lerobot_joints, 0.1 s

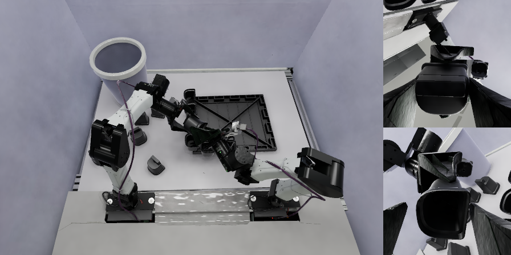R joints 67 78 24 72 37 42, 224 15 261, 85 48 23, 46 -45 -77, 86. L joints -21 102 86 -64 58 -56, 254 40 240, -22 -83 -52, 59 -54 61, 63. Camera -169 45 960, 49 0 -87, -2 -100 -1
{"right_j1.pos": 67.3, "right_j2.pos": 77.8, "right_j3.pos": 23.8, "right_j4.pos": 71.6, "right_j5.pos": 36.8, "right_j6.pos": 42.3, "right_grip.pos": 99, "left_j1.pos": -21.3, "left_j2.pos": 102.3, "left_j3.pos": 85.7, "left_j4.pos": -63.7, "left_j5.pos": 58.0, "left_j6.pos": -56.3, "left_grip.pos": 73}

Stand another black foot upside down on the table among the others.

{"right_j1.pos": 69.2, "right_j2.pos": 64.2, "right_j3.pos": 20.5, "right_j4.pos": 51.0, "right_j5.pos": 39.6, "right_j6.pos": 46.4, "right_grip.pos": 100, "left_j1.pos": -15.4, "left_j2.pos": 102.6, "left_j3.pos": 96.9, "left_j4.pos": -80.3, "left_j5.pos": 45.2, "left_j6.pos": -49.0, "left_grip.pos": 26}
